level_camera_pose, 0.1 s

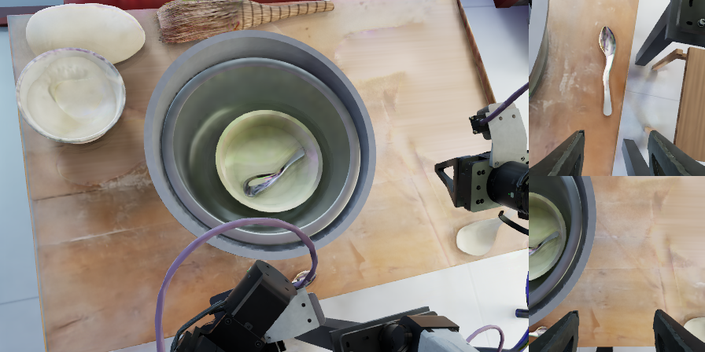R 421 569 176, -10 88 46, 97 -1 22, 47. L 160 685 -30, 47 87 15, 36 -3 -93, 41. Camera 854, 22 94 24, 97 -23 0
R605642294490588546597499522047 L540671242547587515536497407041

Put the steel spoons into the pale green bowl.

R605642294490589545597500522047 L541678244548586518536499407046
